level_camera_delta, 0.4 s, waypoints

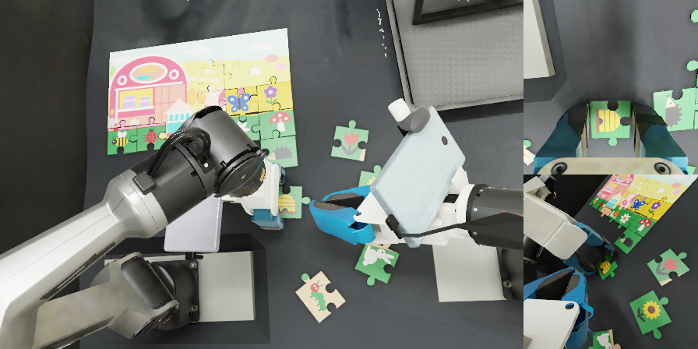R -12 599 84, -80 56 20, 52 50 69, 0. L -91 689 110, 0 100 1, 5 -1 100, 50. Camera 703, -16 96 21, 99 16 0

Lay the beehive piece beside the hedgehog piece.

R500500500 L502492501502500497490
